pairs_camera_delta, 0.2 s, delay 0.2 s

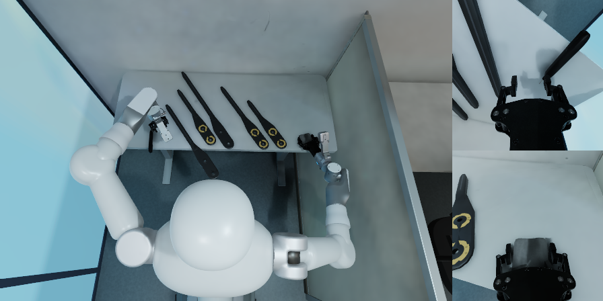R 423 -63 1317, -23 -66 72, 97 -22 11, 68. L -325 -115 1239, -6 30 95, -84 49 -21, 46. Camera 1202, 2 -38 -93

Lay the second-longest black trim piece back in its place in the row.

R: position x=-2 y=-3 z=-7 rotation rx=+0.1 ry=-0.2 rz=-0.2 grip=+3 | L: position x=+0 y=+0 z=+0 rotation rx=+0.1 ry=+0.0 rz=-0.1 grip=+1
